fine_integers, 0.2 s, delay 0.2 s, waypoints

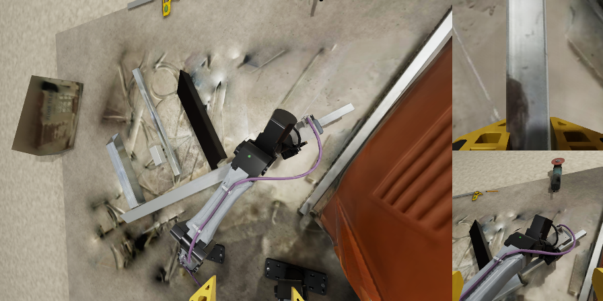R 267 -126 468, 89 12 -44, 4 -98 -18, 93. L 483 -162 52, 26 -46 -85, -86 -51 1, 20. Camera 457 -170 696, -6 36 -93, 5 -93 -36
26740,-12593,46817,-25288,878,-15497,9300,48250,-16187,5161,24203,-13683,6723,1957

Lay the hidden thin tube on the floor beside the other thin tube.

26699,-12601,46749,-25320,843,-15441,9300,52545,-3917,15161,26197,-9439,9630,861
